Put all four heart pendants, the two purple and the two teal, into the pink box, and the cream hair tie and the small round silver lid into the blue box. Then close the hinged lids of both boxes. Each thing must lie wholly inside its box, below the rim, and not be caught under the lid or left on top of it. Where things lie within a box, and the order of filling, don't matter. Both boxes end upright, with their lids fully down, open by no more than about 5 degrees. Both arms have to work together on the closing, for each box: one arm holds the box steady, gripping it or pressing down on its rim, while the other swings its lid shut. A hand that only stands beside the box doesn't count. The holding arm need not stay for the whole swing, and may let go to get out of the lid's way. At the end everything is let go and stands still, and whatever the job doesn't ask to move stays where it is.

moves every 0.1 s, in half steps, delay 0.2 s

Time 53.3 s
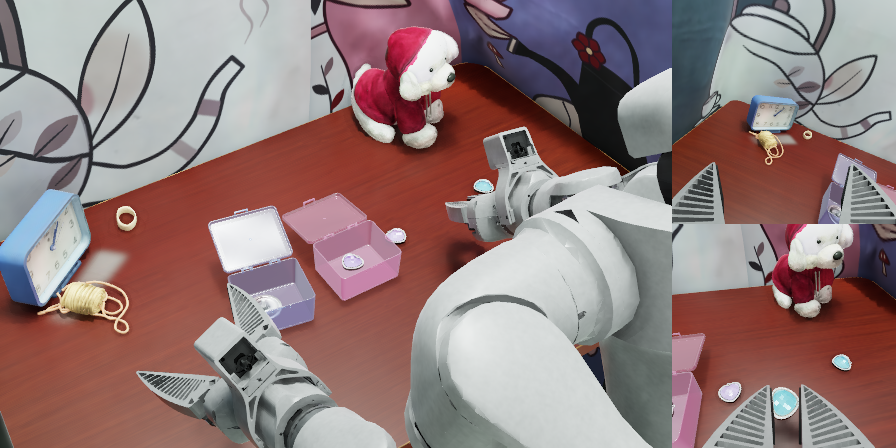C542 R538737514471563572592499538025e612707395 L457711434446535577570467564119e565671309 E500542

R432498479505490503490e489496492
R428502474503490502490
R431500476503490502490
R432500479503492502490
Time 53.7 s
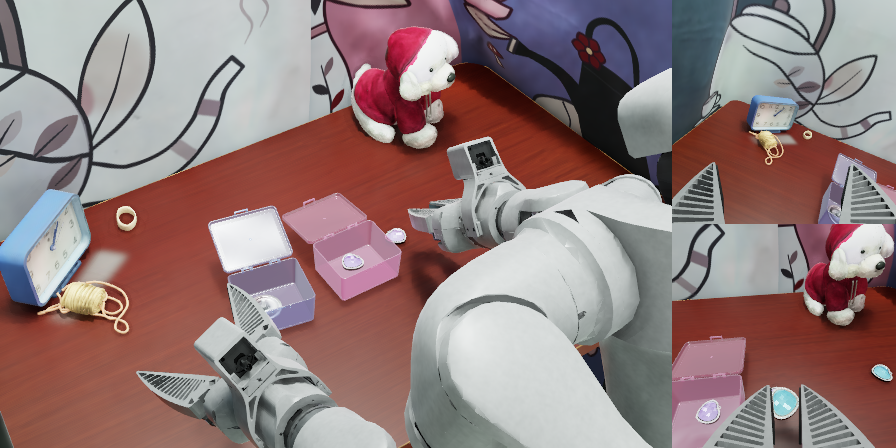C542 R524736509465560572590499544025e610706395 L457711434446535577570467564119e565671309 E500542

R430504478506492502490
R436504479505492503490
R449514486502492501490e482498497
R458522490498494499490e477498498
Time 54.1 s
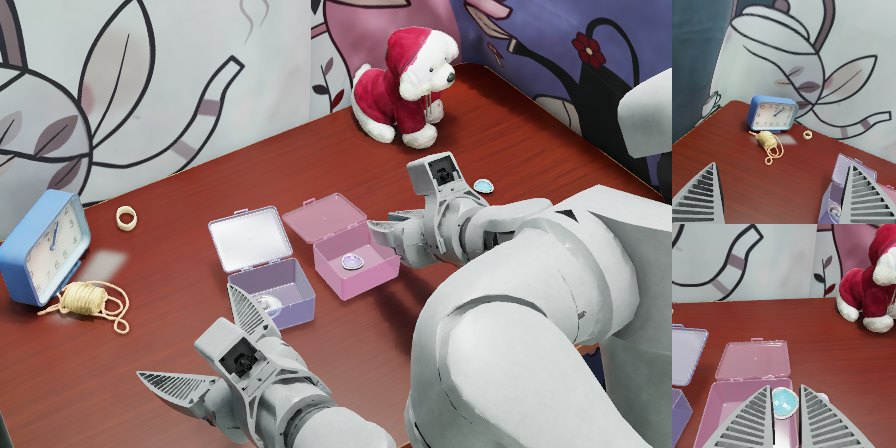C542 R509737504460557571587499550025e607707396 L457711434446535577570467564119e565671309 E500542

R469518488
R485506494e499504509 Le500500500
R486512495496498499490
R490512497e494504513 Le500500500
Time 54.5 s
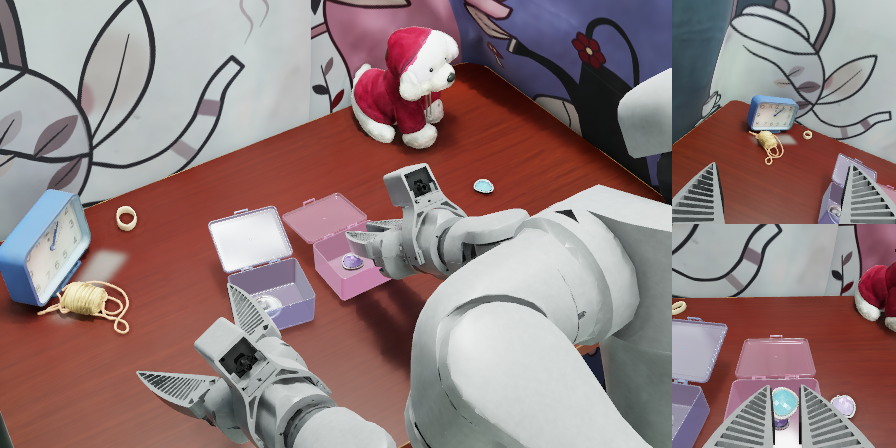C542 R504740503458558570586499552025e604707397 L457711434446535577570467564119e565671309 E500542

R492516501495500497490
R494512501e493504510 Le500500500
R491514499497500498490
R496510499
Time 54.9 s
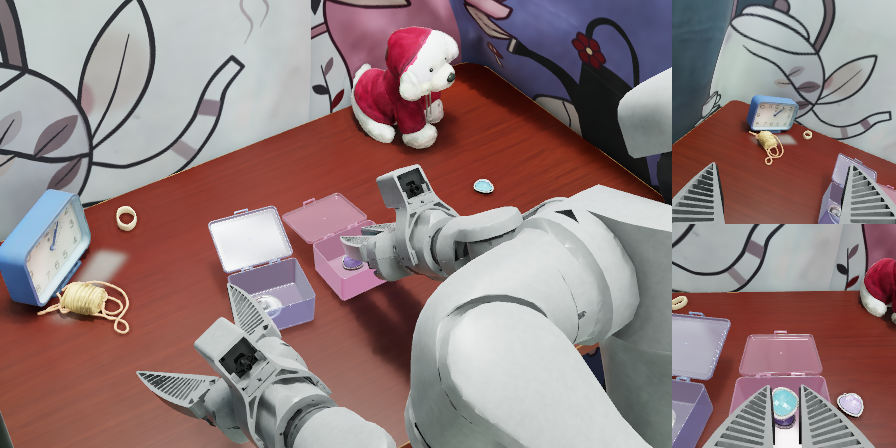C542 R503742503459560568585499552025e603708399 L457711434446535577570467564119e565671309 E500542

R498506499e499502504 Le500500500
R498510499497498500490
R499514502496498499490
R497512500e492500501 Le500500500
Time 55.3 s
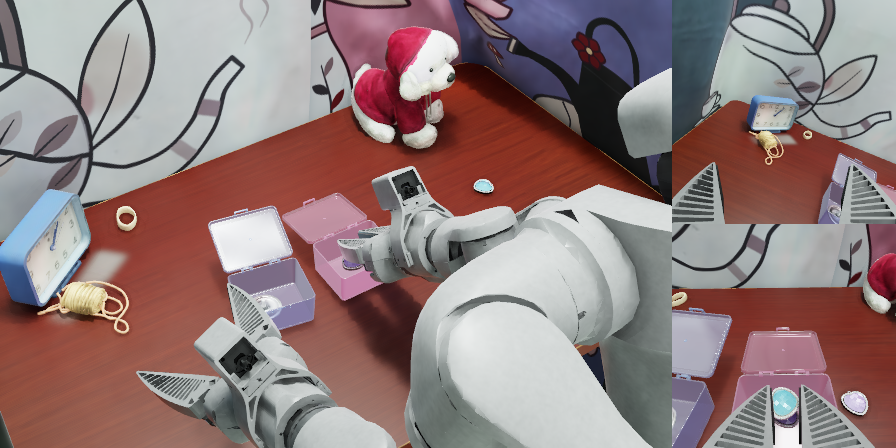C542 R502744503459561568585499552025e601708400 L457711434446535577570467564119e565671309 E500542

R495510497e490498497
R498512499497500498490
R500514500
R499508502e497502508 Le500500500
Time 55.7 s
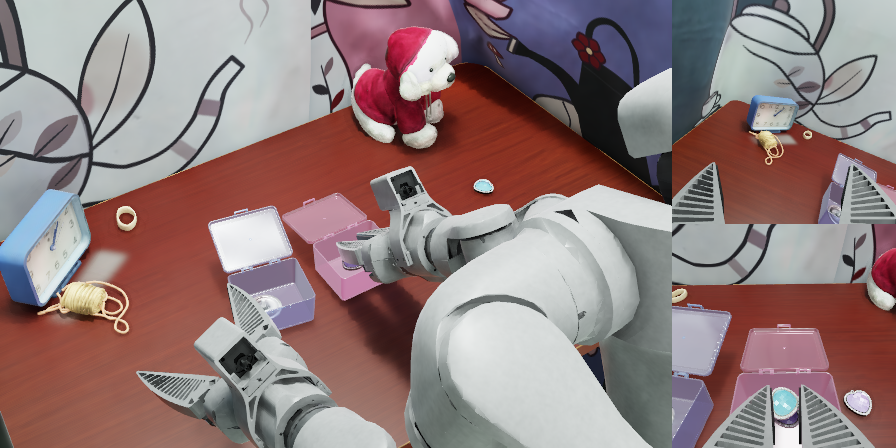C542 R501745503459563566585499553025e601708401 L457711434446535577570467564119e565671309 E500542

R497508500
R499510502498500499490
R500508500
R498504499
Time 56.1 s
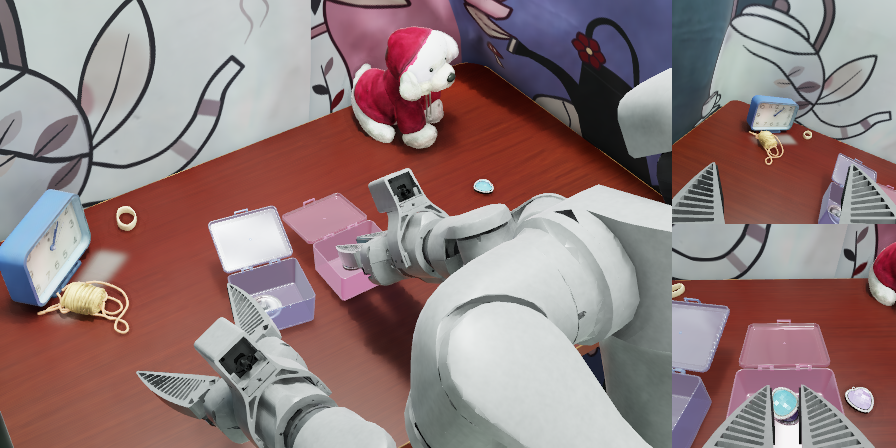C542 R501747504460564566585499553025e600708401 L457711434446535577570467564119e565671309 E500542

R500504497
R500504497
R500504497
R500504497
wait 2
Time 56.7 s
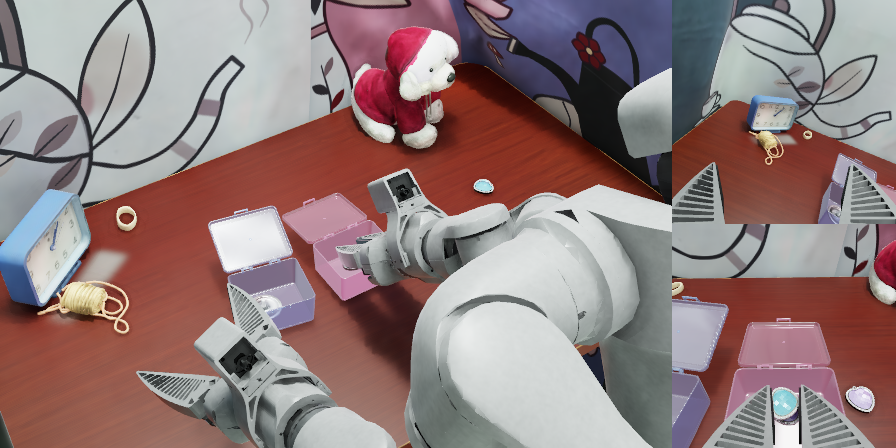C542 R501747504460564565585499553025e599708401 L457711434446535577570467564119e565671309 E500542

hold
R500500500500500500514
R500500500500500500508
R500500500500500500507
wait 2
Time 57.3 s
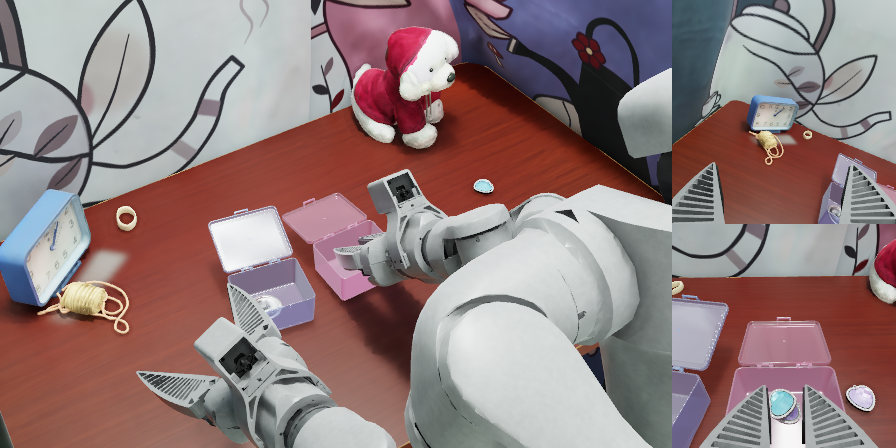C542 R501748504460564565585499553032e599708401 L457711434446535577570467564119e565671309 E500542

hold
R503472495507500505500
R507444490511500508500
R530448502513504506500
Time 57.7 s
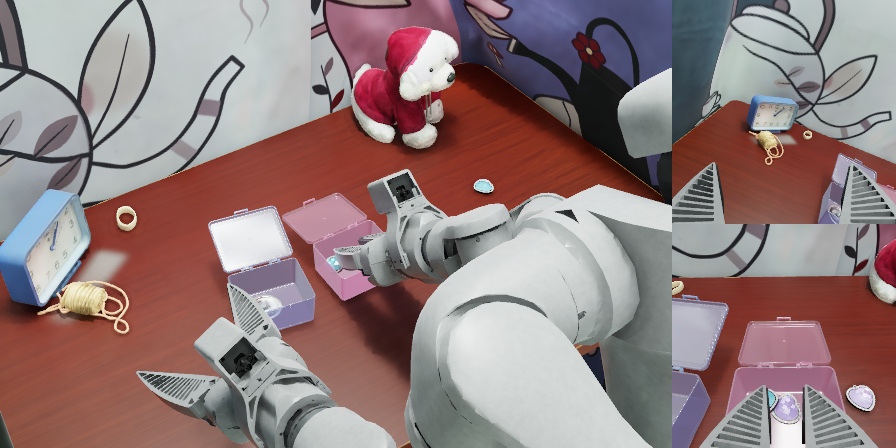C542 R501747504460564566585499553032e600708401 L457711434446535577570467564119e565671309 E500542

R554466521508508503500e530492472
R551478521504506501500e520490475
R553494523500506500500
R560502533498508499500
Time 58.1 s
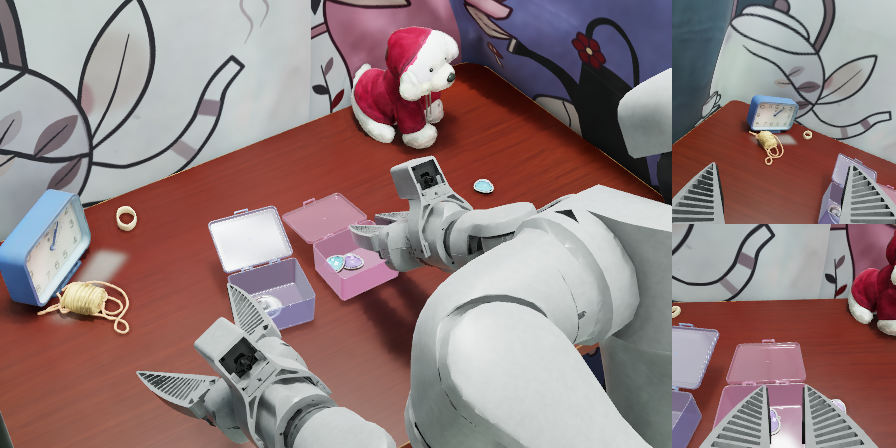C542 R508738506459558571586499550032e606708398 L457711434446535577570467564119e565671309 E500542

R563506535498508499500
R538504519
R541504519498504499500
R552506527497506500500
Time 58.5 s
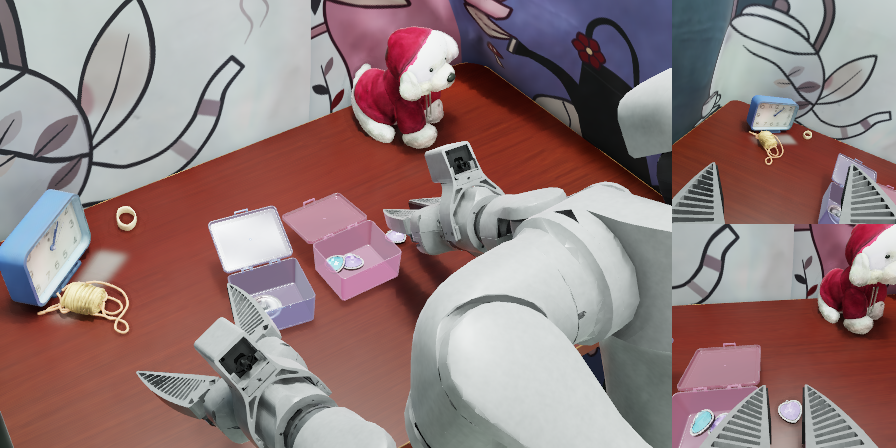C542 R519738512464558573589499545032e608707397 L457711434446535577570467564119e565671309 E500542

R560506533497508500500
R538504519
R538506519498504499500
R551508529497506498500
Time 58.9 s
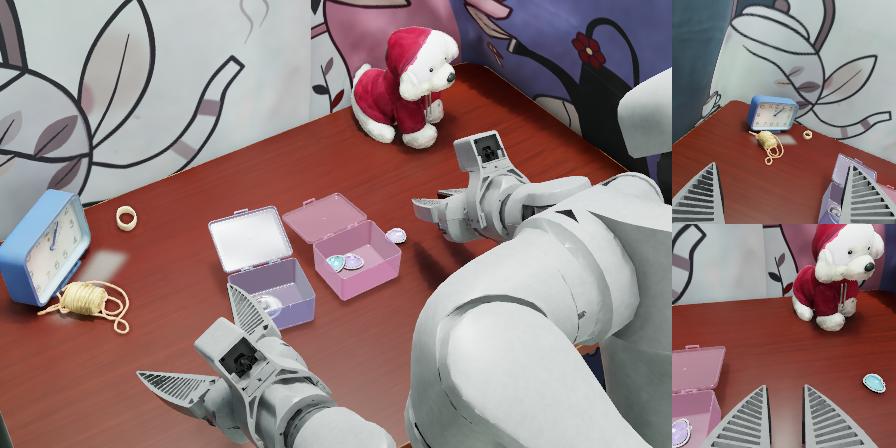C542 R530738519467559574591499541032e610708398 L457711434446535577570467564119e565671309 E500542

R560510533497508498500
R535506520
R535510520497504500500
R543514526497506500500
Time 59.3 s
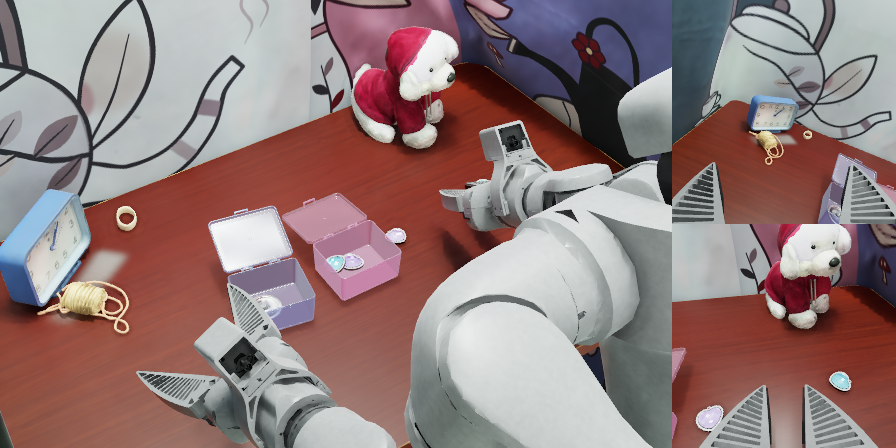C542 R540740525472560575593499536032e611708399 L457711434446535577570467564119e565671309 E500542

R544514524
R533512519498504499500
R522508511
R516508509e511502508
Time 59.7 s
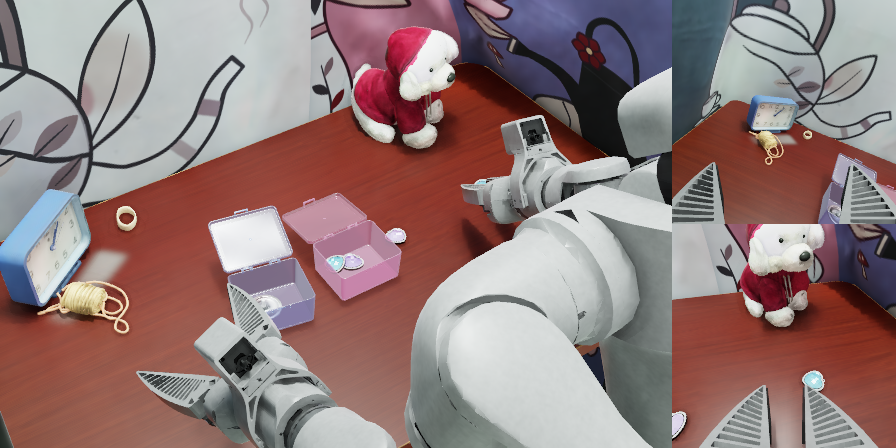C542 R548742530474561575594499533032e612709400 L457711434446535577570467564119e565671309 E500542

R515508510499502502500e515504510
R517508510
R514506508
R511504505
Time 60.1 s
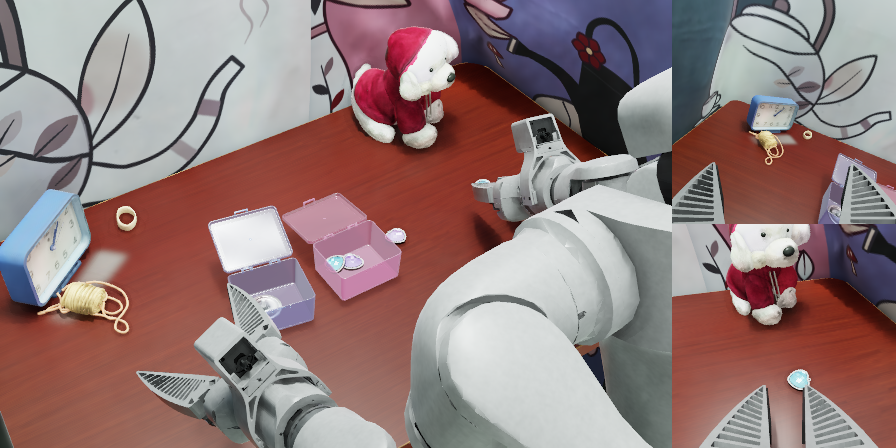C542 R552744532476561575595499532032e613709402 L457711434446535577570467564119e565671309 E500542

R508504503500502500500
R508504503
R508506503
R509504504
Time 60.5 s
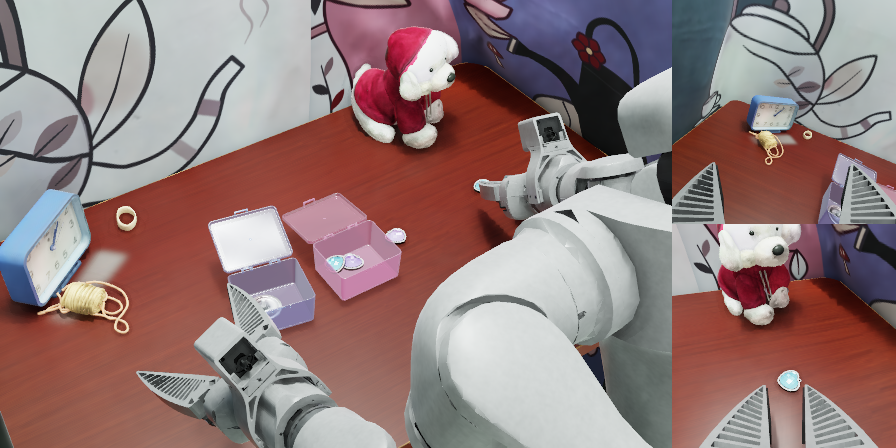C542 R555744534476561575595499531032e614709402 L457711434446535577570467564119e565671309 E500542

R506504502
Re507502510
Re506502509
hold
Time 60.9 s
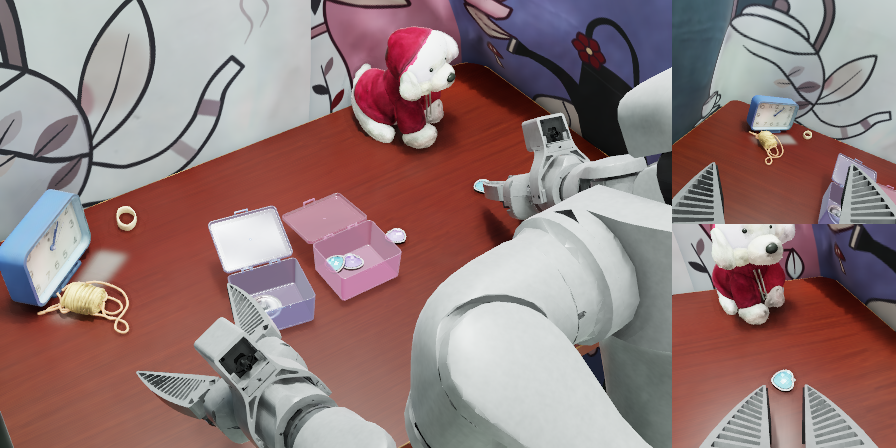C542 R556745534477561575595499530032e615709402 L457711434446535577570467564119e565671309 E500542

hold
hold
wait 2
R495506521497502498514
R489512536494502498514
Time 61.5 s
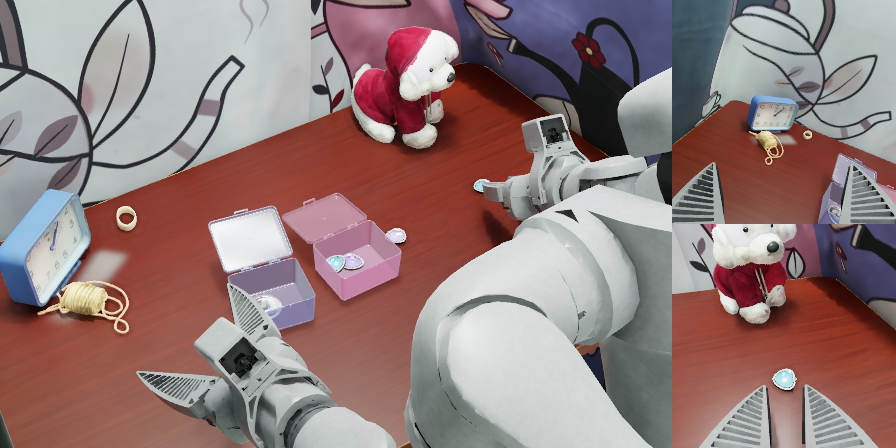C542 R556745534477561575595499530032e615710403 L457711434446535577570467564119e565671309 E500542

R485504531497500500508
R484504526
R487508522497498500500
R490506525
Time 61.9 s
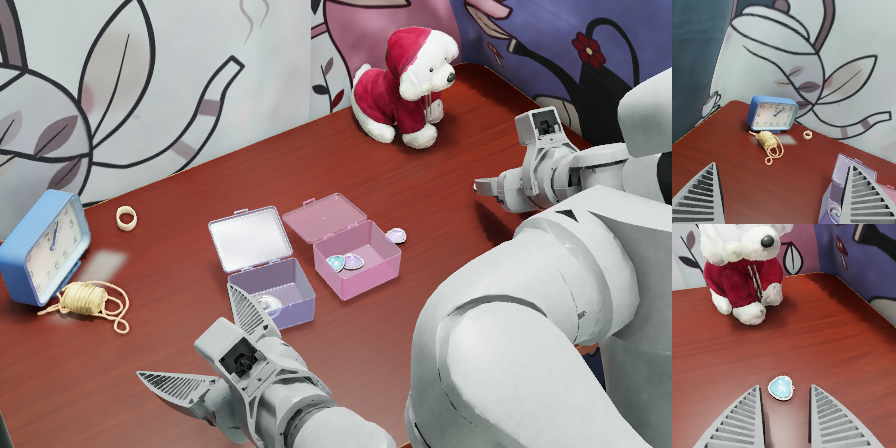C542 R555748539478564574596498529045e611711409 L457711434446535577570467564119e565671309 E500542

R490502515e503506527
R491504509e512504521
R496504512
R495504511
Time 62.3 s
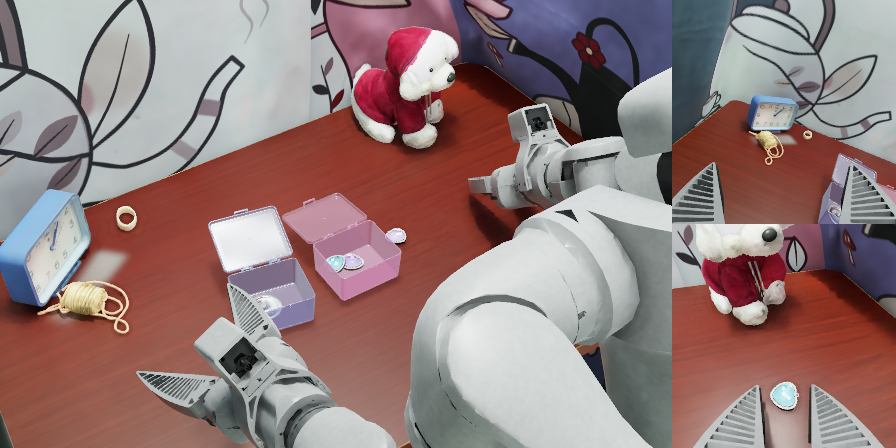C542 R554750543478565573595499530045e610712413 L457711434446535577570467564119e565671309 E500542

R493502507
R494502505
R493504507e514502515
R493504507e516502519
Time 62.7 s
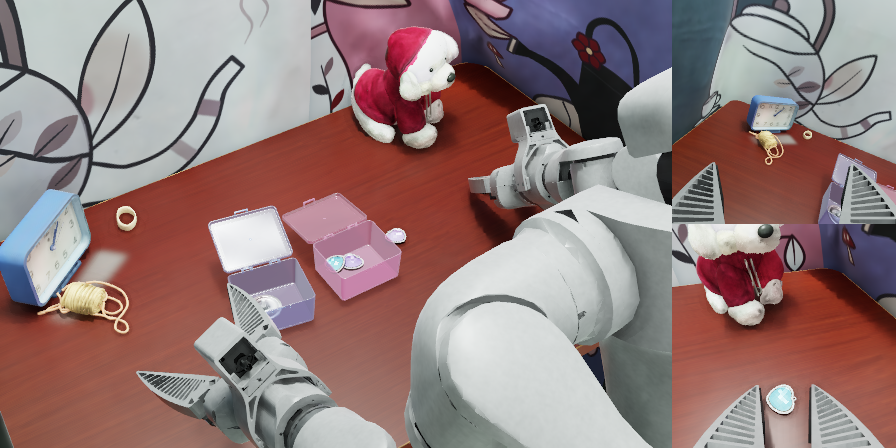C542 R554751544478565573595499530045e611712415 L457711434446535577570467564119e565671309 E500542

R493504507
R492502501
R491500499
R491498499
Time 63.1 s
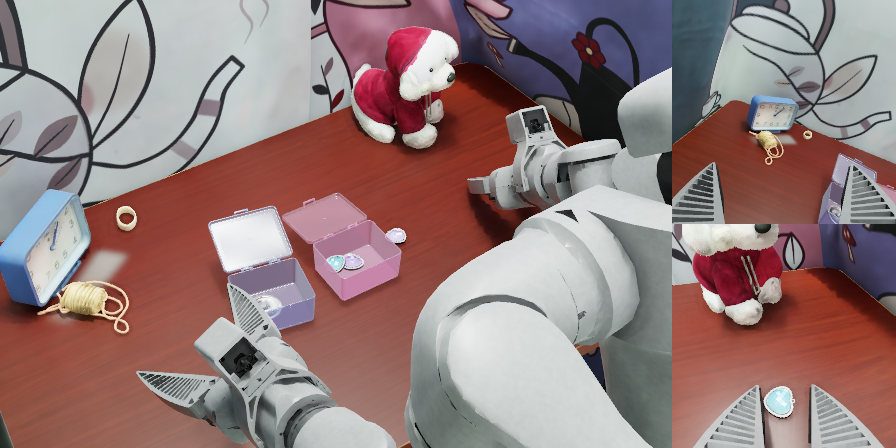C542 R554752545478565573596499530045e614713416 L457711434446535577570467564119e565671309 E500542

R491498499
R491498499
R490498497
R492500497
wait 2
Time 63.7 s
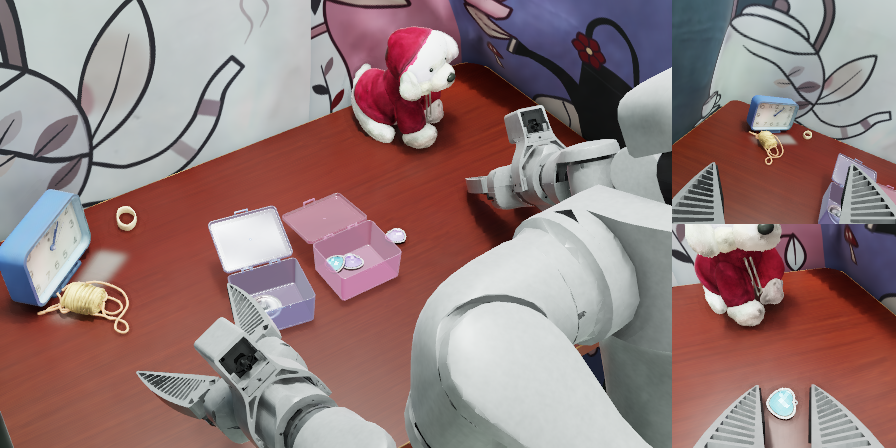C542 R553752545478564573595499530045e614713416 L457711434446535577570467564119e565671309 E500542

hold
R498500499500500500460
R498500499500500500460
R500500500500500500474
R500500500500500500475
